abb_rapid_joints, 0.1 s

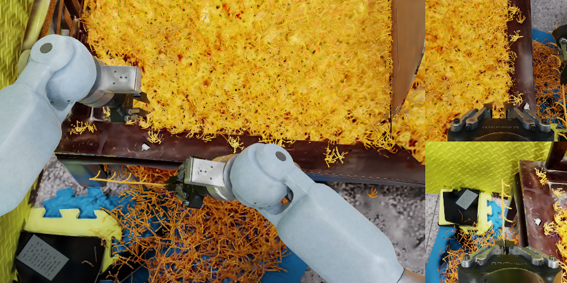R joints -44 78 -9 93 -30 -42 -53, 426 93 22, 23 52 -82, 96 -25 12, 4. L joints -4 -55 45 -71 0 13 63, 563 107 87, 8 -34 -94, -95 24 -17, 19. Camera 114 58 1286, 29 -5 -96, -17 -99 0
T_ROB_R: MoveAbsJ [-44.1,77.6,-9.5,92.6,-29.8,-41.7,-53.0], vmax, fine, tool0;
T_ROB_R: g_MoveTo 3.8;
T_ROB_L: MoveAbsJ [-3.9,-54.9,45.1,-70.7,0.4,13.4,63.5], vmax, fine, tool0;
T_ROB_L: g_MoveTo 19.2;

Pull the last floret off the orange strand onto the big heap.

T_ROB_R: MoveAbsJ [-49.4,75.4,-9.1,95.4,-31.5,-38.1,-48.1], vmax, fine, tool0;
T_ROB_R: g_MoveTo 0.0;
T_ROB_L: MoveAbsJ [-3.5,-55.4,43.6,-70.2,-0.4,11.5,60.7], vmax, fine, tool0;
T_ROB_L: g_MoveTo 0.0;
